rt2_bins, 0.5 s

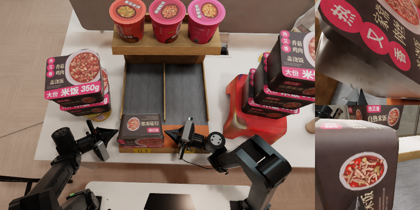R 272 17 102, 27 96 -1, 96 -27 -4, 0. L 267 220 112, 49 -86 -14, -59 -21 -78, 0. Camera 60 46 873, 39 1 -92, 3 -100 0

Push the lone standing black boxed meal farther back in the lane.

0 128 122 128 128 128 128 255 128 135 128 127 128 127 255
